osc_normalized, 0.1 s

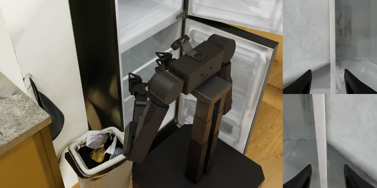R 416 -198 722, 100 0 0, 0 -1 100, 45. L 387 51 724, 93 -37 1, 1 0 -100, 45. Camera -719 1069 2010, 52 -51 -69, -71 -71 0

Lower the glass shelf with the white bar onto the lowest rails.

[0.005, -0.001, 0.000, 0.000, 0.000, 0.000, 0.10, 0.034, -0.015, -0.001, 0.000, 0.000, 0.000, 0.10]
